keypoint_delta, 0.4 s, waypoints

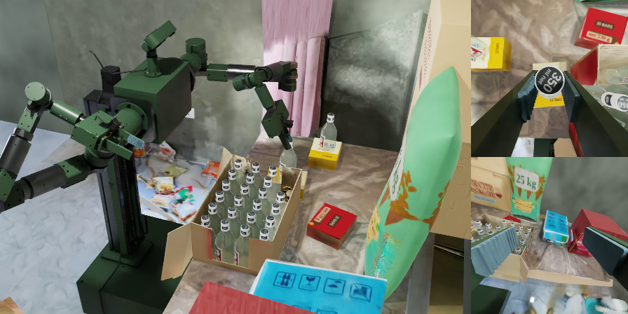R -282 821 1241, 88 37 -29, -20 -25 -95, 86. L 199 1099 1693, 45 88 -14, -32 1 -95, 28. Camera 1303, 0 56 83, 100 0 0

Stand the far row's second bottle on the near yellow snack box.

R500500500500500500500500500 L500510501509499527491499474
